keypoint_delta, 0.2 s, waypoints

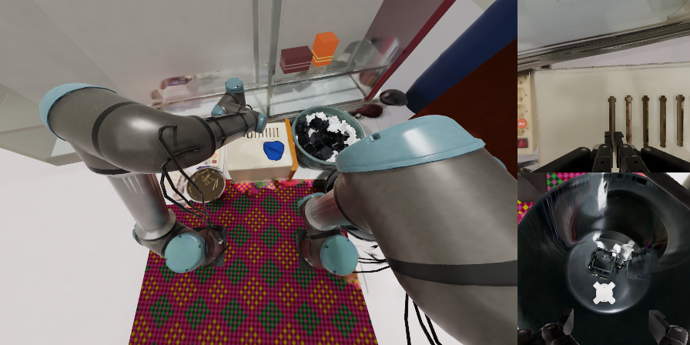R 582 653 151, 0 100 -1, 10 1 100, 87. L -96 722 547, 3 100 -2, 100 -2 2, 6. Camera 747, -1 93 38, 100 1 0

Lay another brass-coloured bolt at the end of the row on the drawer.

R500500500500500496501500505 L500506500494501499506500500
